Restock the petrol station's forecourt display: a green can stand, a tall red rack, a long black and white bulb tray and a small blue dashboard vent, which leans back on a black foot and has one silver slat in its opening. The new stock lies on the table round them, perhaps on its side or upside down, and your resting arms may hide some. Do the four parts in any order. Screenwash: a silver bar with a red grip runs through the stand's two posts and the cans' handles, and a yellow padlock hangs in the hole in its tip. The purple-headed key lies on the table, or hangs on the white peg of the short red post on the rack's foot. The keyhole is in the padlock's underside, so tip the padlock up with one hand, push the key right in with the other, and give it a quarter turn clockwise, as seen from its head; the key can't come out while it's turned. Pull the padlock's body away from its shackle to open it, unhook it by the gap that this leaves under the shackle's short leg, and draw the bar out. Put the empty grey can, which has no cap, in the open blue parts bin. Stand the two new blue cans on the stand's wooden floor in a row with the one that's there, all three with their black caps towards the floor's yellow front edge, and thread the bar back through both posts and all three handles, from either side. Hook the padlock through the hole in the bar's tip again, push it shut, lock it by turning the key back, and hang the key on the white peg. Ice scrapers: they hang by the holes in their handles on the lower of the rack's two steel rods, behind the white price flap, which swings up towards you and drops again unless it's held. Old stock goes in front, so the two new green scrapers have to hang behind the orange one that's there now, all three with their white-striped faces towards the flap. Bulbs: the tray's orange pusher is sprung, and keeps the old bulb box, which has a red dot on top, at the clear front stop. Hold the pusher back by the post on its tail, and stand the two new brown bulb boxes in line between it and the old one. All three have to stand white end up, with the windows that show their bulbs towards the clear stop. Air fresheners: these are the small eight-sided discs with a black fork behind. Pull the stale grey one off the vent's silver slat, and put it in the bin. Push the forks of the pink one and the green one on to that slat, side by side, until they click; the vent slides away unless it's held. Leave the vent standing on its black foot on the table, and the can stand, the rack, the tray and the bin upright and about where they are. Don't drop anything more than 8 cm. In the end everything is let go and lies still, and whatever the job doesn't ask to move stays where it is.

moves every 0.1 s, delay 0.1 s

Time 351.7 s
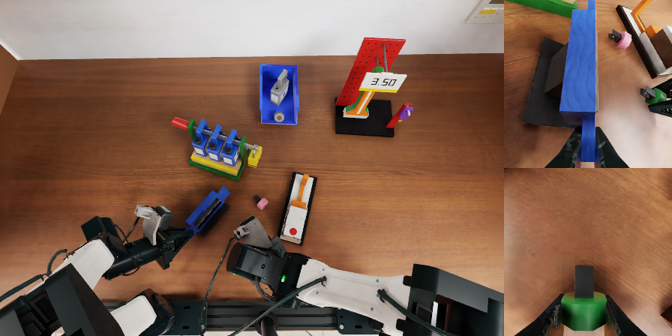C568 R504694277476589539584499555028 L464685286575550544566450444008

R475443520492491497490 L500503498
R463449531485484492490 L500503498
R461466535479477485490 L499503498
R463480531475473482490 L499503498
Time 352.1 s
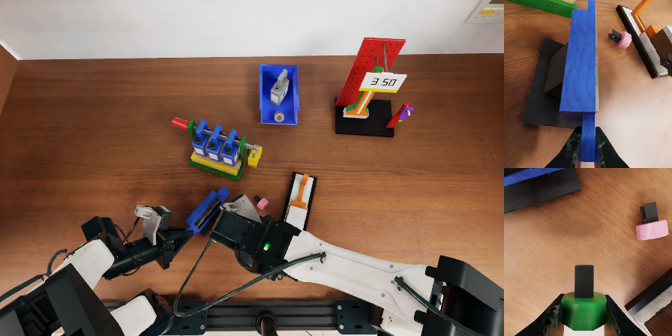C568 R500679285488596526581494558027 L464685286575550544566450444008

R461489526479475488490 L500503498
R458493526485478495490 L500503498
R469504516491484499490 L500503498
R478512509494490502490 L500503498
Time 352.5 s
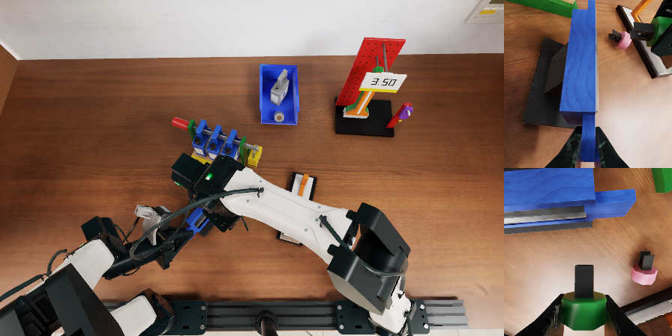C568 R490677296504600504567494574028 L464685286575550544566450444008

R489509502496494502490 L499503498
R492503500498496502490 L499503498
R493498500499497502490 L500503498
R494496499499498502490 L500503498
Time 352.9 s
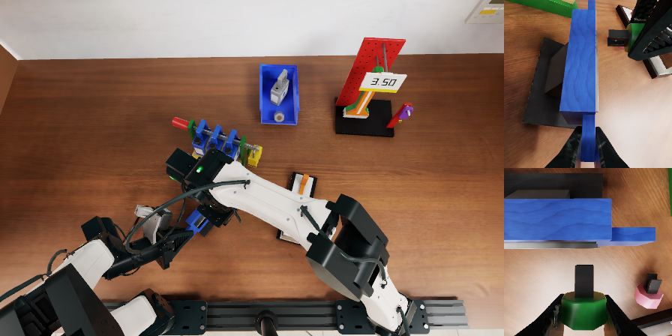C568 R487680297505600501563496577028 L464685286575550544566450444008

R494497499499498502490 L500503498
R495499499 L500503498
R497499498 L499503498
R498500498 L499503498
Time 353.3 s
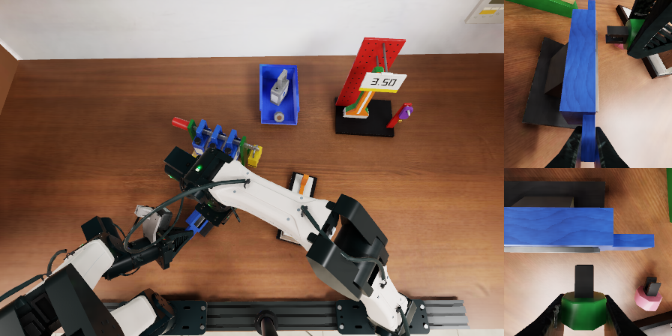C568 R486679297503600501563497578028 L464685286575550544566450444008

L500503498
L500503498
L500503498
L500503498
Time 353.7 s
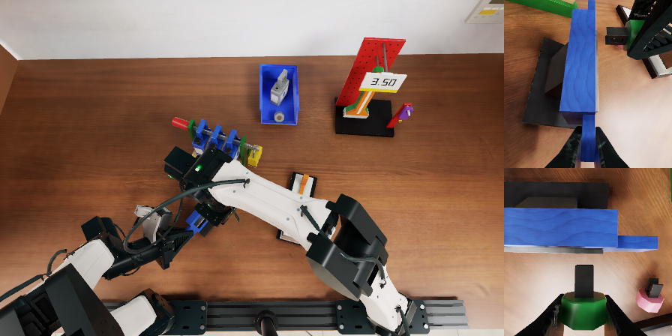C568 R485679297503600500562498578028 L464685286575550544566450444008

R499503499498501497490 L499503498
R498505500497501495490 L499503498
R497506500498501496490 L500503498
R497504500 L500503498
L500503498
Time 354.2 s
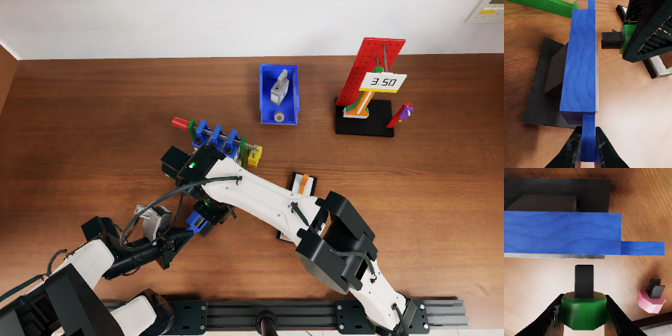C568 R485681297507600497562498578028 L464685286575550544566450444008

R499498500 L499503498
L499503498
L500503498
L500503498
L500503498
R500499500 L499503498
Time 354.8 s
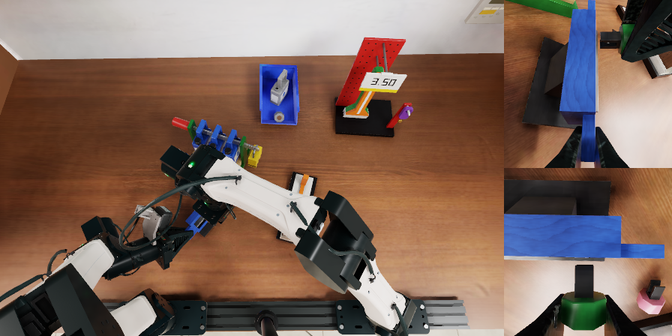C568 R485681297507600497562498578028 L464685286575550544566450444008

R500500500 L499503498
L500503498
R499500500 L500503498
L500503498
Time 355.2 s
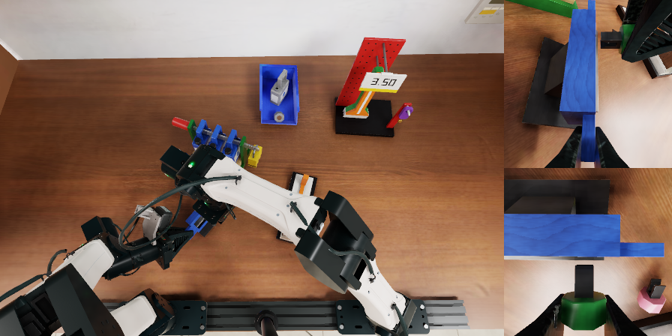C568 R485681297507600497563498578028 L464685286575550544566450444008

R498500500 L500503498
R498500500501501500490 L499503498
R498500500 L499503498
R498501499 L500503498
R497501499 L500503498
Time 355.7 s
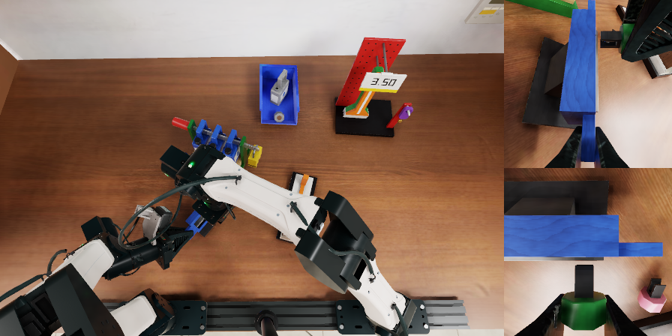C568 R485681297507600497564498577028 L464685286575550544566450444008

R497501500 L500503498
R498501500 L499503498
R500502500 L499503498
R500502500 L500503498
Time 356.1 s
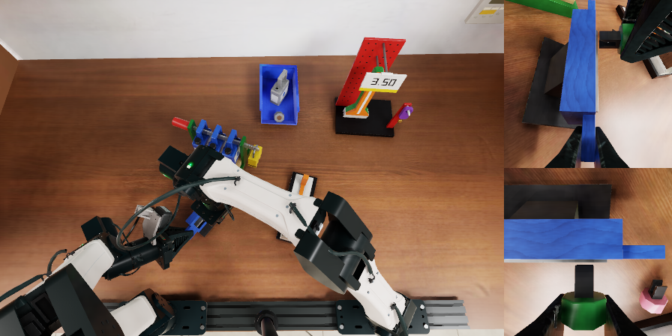C568 R484680297507600497564498577028 L464685286575550544566450444008

R500502501 L500503498
R499502501 L500503498
L499503498
R500501501 L499503498
L500503498
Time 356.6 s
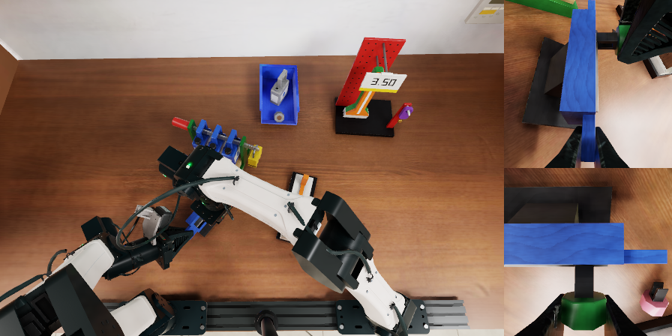C568 R484681298507600497564498577028 L464685286575550544566450444008

R500500501 L500503498
R497502503 L500503498
R495504505 L499503498
R493507507 L499503498
R491507508 L500503498
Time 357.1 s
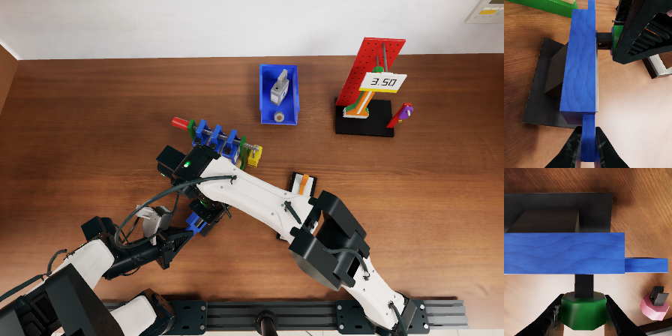C568 R483682298507600497564498577028 L464685286575550544566450444008

R494504507 L500503498
R497503505 L500503498
R499501503 L499503498
R499501503 L499503498
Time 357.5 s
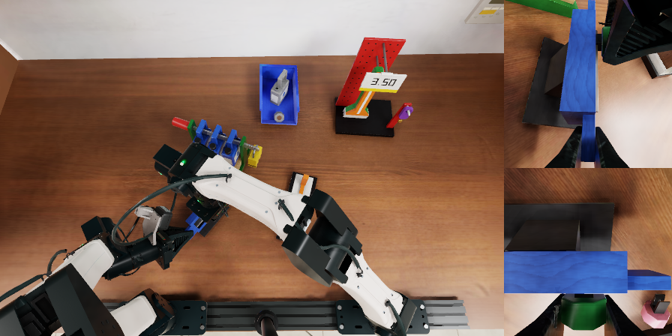C568 R481683299508600497564497577028 L464685286575550544566450444008

R499501503 L500503498
R499501503 L500503498
R499501503 L500503498
R500501503 L500503498
R500501503 L499503498
R499501502 L499503498
R499501501 L500503498
L500503498
L500503498
L499503498
L499503498
L500503498
L500503498
R499501501500500500516 L500503498
R499501501500500500516 L499503498
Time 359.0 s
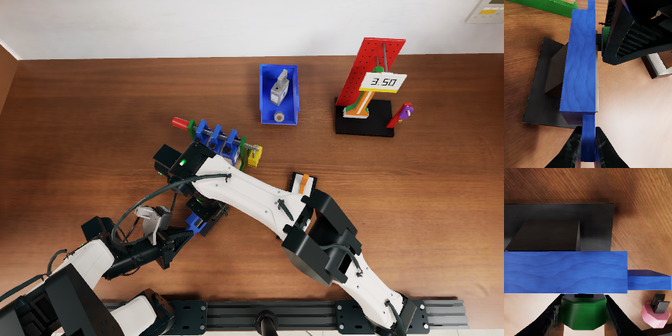C568 R481683299508600497564497577029 L464685286575550544566450444008

R501500500500500499511 L499503498
R502498499 L500503498
R502498499 L500503498
R501498499 L500503498
R510487490501500501500 L500503498
R519476481502500503500 L500503498
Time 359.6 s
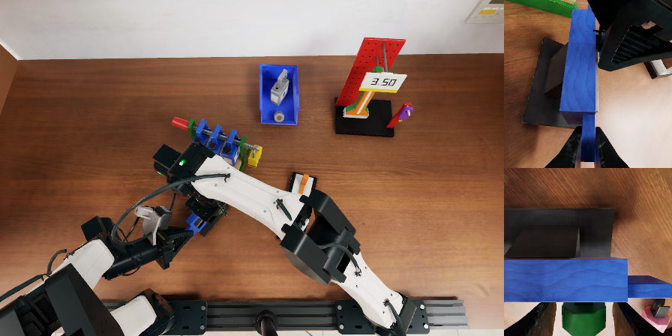C568 R481684300508600497564497577042 L464685286574550544567450444008

R540477488502501504507 L499503498
R553476499502502507507 L499503498
R562487513502503508511 L500503498
R570500521501505507508 L500503498
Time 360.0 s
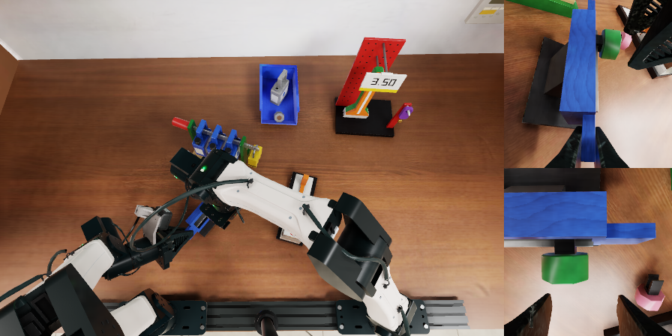C568 R491681298503600500565498576051 L464685286574550544567450444008

R555507514499503502506 L500503498
R536507504497500499500 L499503498
R516501497498498500500 L499503498
R508498493498497501500 L500503498
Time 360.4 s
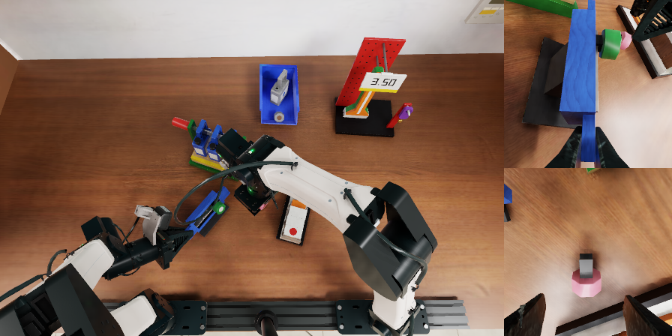C568 R506684306501600501569498572058 L464685286574550544567450444008

R508498492 L500503498
R508498492 L500503498
R508498492 L500503498
R508498492 L500503498
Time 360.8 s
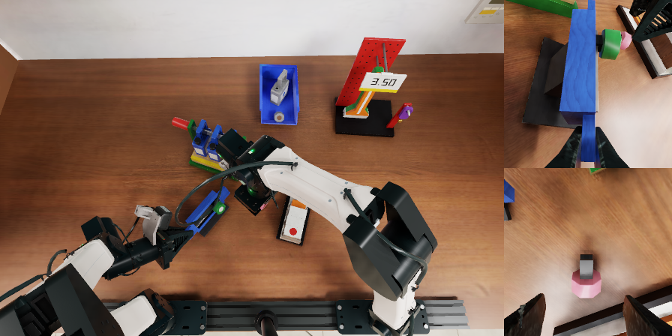C568 R506684306501600501568498573058 L464685286574550544567450444008

R505495495 L499503498
R502493497 L499503498
R501495498 L500503498
R501498498 L500503498
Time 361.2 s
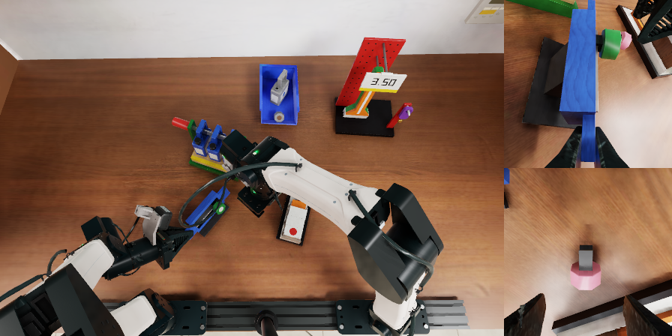C568 R508683305501600500568500573058 L464685286574550544567450444008

L500503498
L500503498
L499503498
R500511500 L499503498
R500522501 L500503498
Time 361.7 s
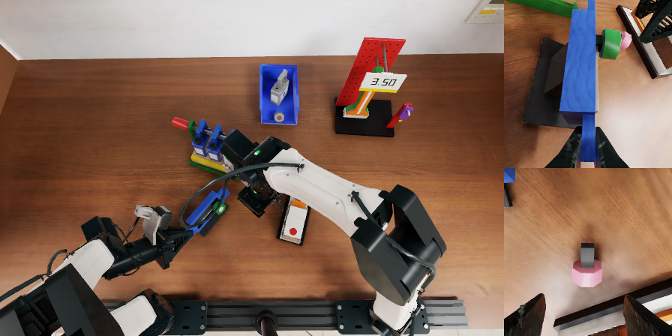C568 R508683304500600500568500573058 L464685286574550544567450444008

R500526501 L500503498
R501527500 L500503498
R501528499498500497500 L499503498
R502530499498500497500 L499503498
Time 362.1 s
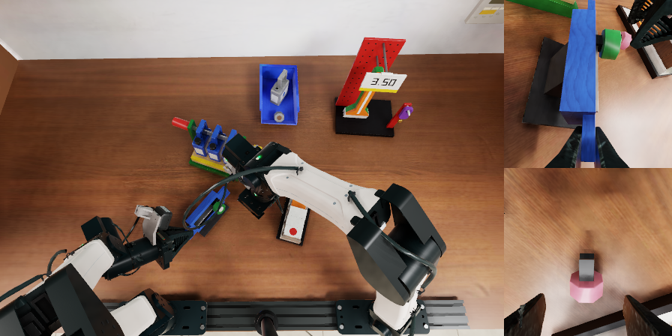C568 R507687305498600502568500573058 L464685286574550544567450444008

R502526498498500497500 L500503498
R503519497497500497500 L500503498
R502514498498500497500 L500503498
R501513499498500497500 L500503498
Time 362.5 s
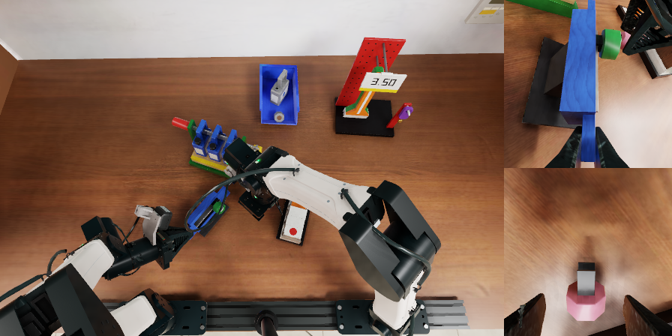C568 R508691305498600502568500573058 L464685286574550544567450444008

R502513499498500497500 L500503498
R501513499498500497500 L499503498
R501510500 L499503498
R500505501 L500503498
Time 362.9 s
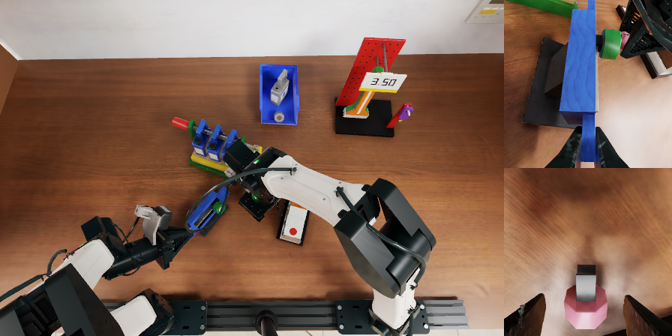C568 R508694304500600500568500573058 L464685286574550544567450444008

R499501502 L500503498
R498499502 L500503498
R499499502 L499503498
R498499502 L499503498
R498499501 L500503498
R498499501 L500503498
R498498501 L500503498
R498498501 L499503498
R498498501 L500503498
R498499501 L500503498
R498498501 L500503498
R498498501 L499503498
R498499502 L499503498
R499499501 L500503498
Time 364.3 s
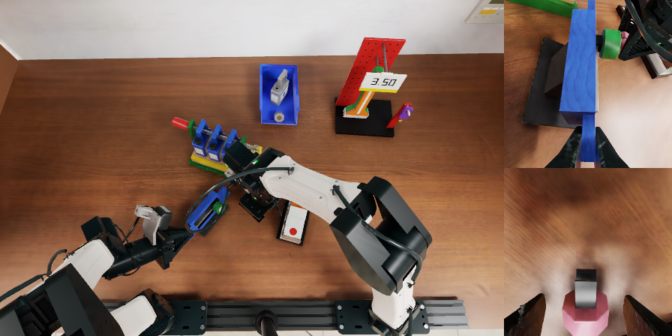C568 R508694304500600499568500573058 L464685286574550544567450444008

L500503498
L500503498
L499503498
R500500500500500500460 L500503498
R500500500500500500460 L500503498
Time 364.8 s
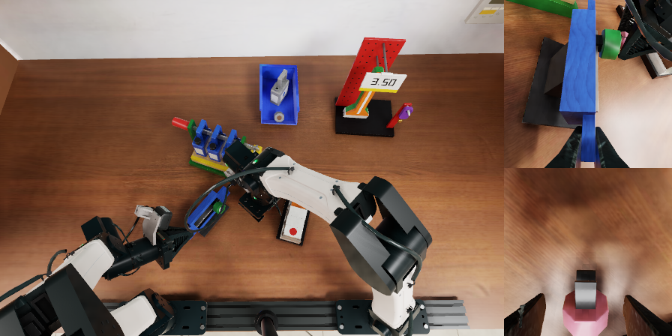C568 R508694305500600499568500573048 L464685286574550544567450444008

R500500500500500500477 L500503498
R500500500500500500488 L499503498
R500500500500500500488 L499503498
R500500500500500500488 L500503498
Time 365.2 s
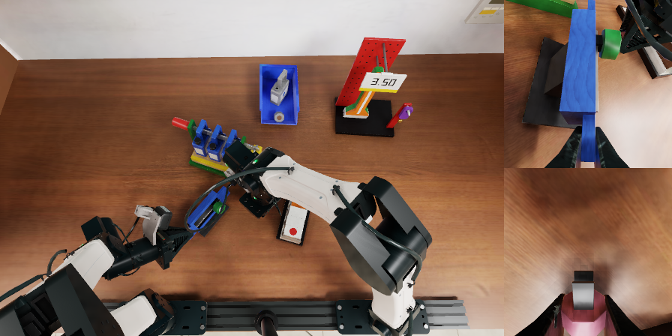C568 R508694305500600499568500573027 L464685286574550544567450444008

R499472503502501502490 L500503498
R497444506504502504490 L500503498
R506426509505508505490 L500503498
R515417513506515506490 L499503498
R530419514505521505490 L499503498
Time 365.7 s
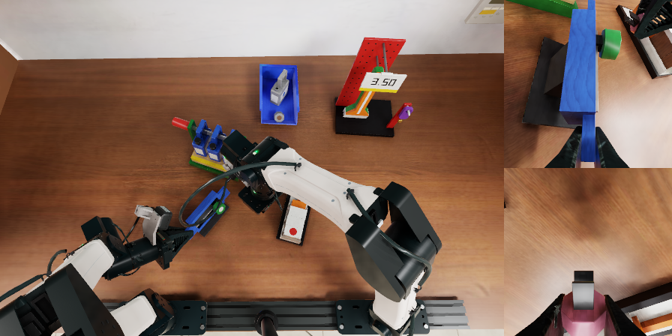C568 R509681305500600499570500571027 L464685286574550544567450444008

R538426515504525504490 L500503498
R545433515503529503490 L500503498
R549436516503532503490 L500503498
R557450518503537503490 L500503498
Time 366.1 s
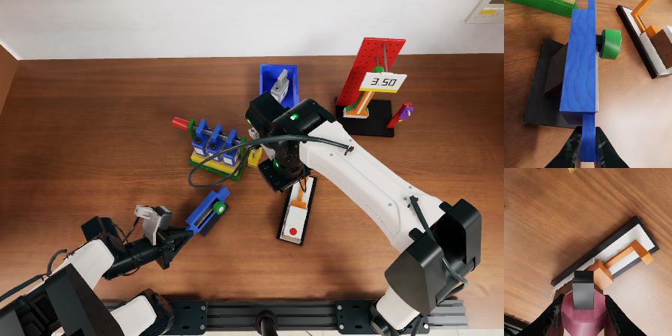C568 R521659310500600500586500551027 L464685286574550544567450444008

R562462520504542503490 L500503498
R566490519502544502490 L499503498
R566511518501544502490 L499503498
R561539513498540500490 L500503498
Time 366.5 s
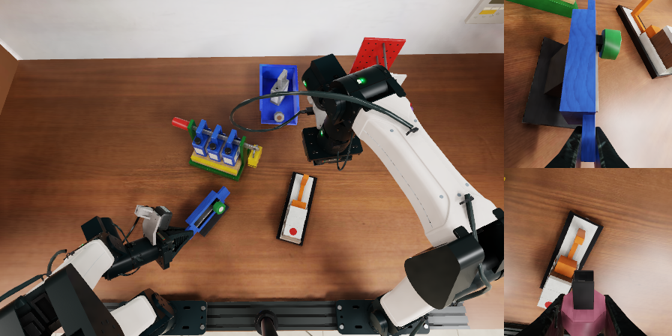C568 R541651319498600504600501509027 L464685286574550544567450444008

R555559508494537499490 L500503498
R547566503493532499490 L500503498
R543570501493529500490 L499503498
R538570497492525500490 L499503498
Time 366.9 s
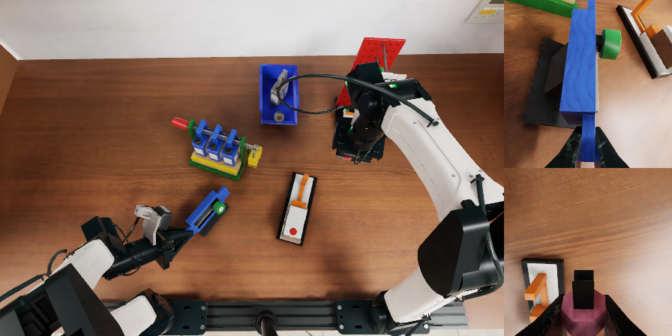C568 R558667327499600506596503471027 L464685286574550544567450444008

R534568494493522500490 L500503498
R521556491494515500490 L500503498
R512546486494509500490 L500503498
R505533486494503500490 L500503498
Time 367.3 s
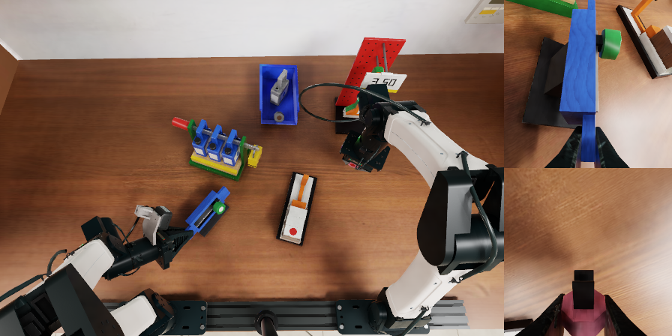C568 R568687330499600504588503453027 L464685286574550544567450444008

R504526486495500500490 L499503498
R504518486495500500490 L499503498
R504513486495500500490 L500503498
R504509487496500500490 L500503498
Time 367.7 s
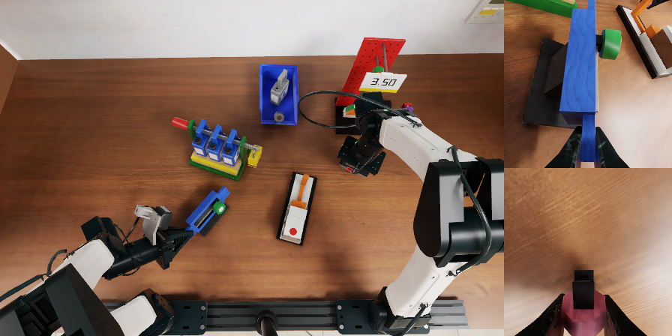C568 R568692330499600503588502452027 L464685286574550544567450444008

R504509487496500500490 L500503498
R504509487496500500490 L499503498
R504509487496500500490 L499503498
R503506490497500500490 L500503498
R502503494 L500503498
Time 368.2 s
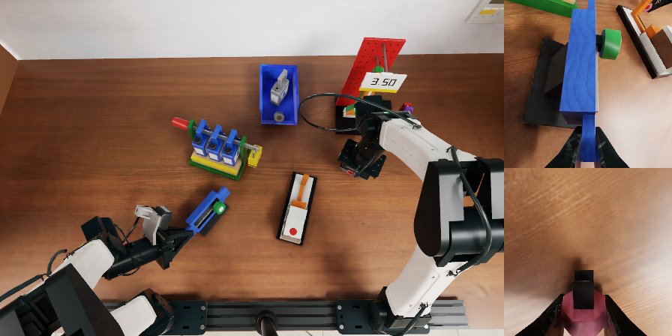C568 R568694328500600501587501451027 L464685286574550544567450444008

R500501497 L500503498
R500501498 L499503498
R500501498 L499503498
R500501498 L500503498
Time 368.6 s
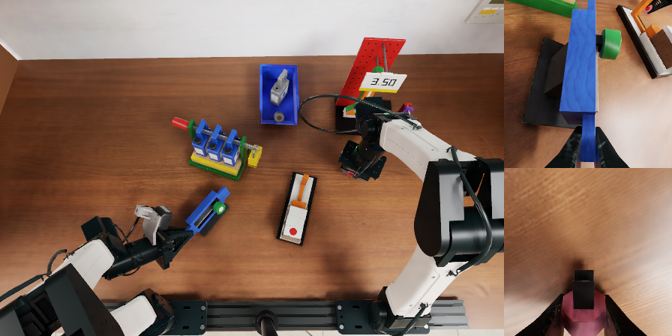C568 R569694327500600500587501452027 L464685286574550544567450444008

R500501498 L500503498
R500501498499500500538 L500503498
R500501498499500500538 L500503498
R500500500500500500523 L500503498
L499503498
